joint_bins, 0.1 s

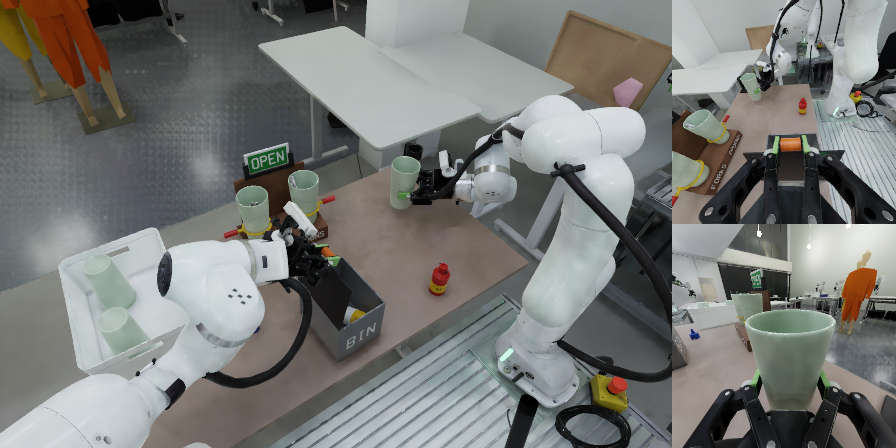R joints 6 10 -27 -143 108 102 -150, 561 -386 110, 67 73 -14, 74 -68 0, 77. L joints -70 -50 28 -157 -43 154 79, 295 48 311, 5 -88 -48, -100 -6 0, 31. Camera -182 337 982, 59 -38 -72, -54 -84 1

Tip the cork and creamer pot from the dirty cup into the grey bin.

128 124 128 126 121 129 137 113 128 128 128 128 128 128 128 1
